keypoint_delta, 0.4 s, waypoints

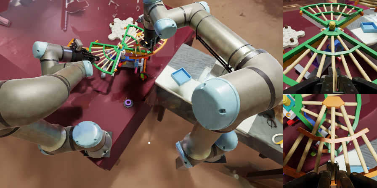R 44 715 662, 2 100 8, 85 -6 53, 8. L -266 782 650, 62 67 40, 52 3 -85, 8. Camera 975, -1 88 47, 100 1 0

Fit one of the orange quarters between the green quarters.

R415533413504499508491500500 L500500500497499507505499494
